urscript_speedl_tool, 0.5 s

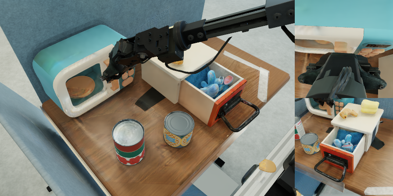R -75 366 399, -44 82 36, 67 3 74, 34. Camera 457, 0 75 67, 100 0 0

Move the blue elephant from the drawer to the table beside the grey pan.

speedl(in_tool([-0.031, 0.024, -0.087, 0.00, -0.07, 0.06]), a=5)
rq_move(74)
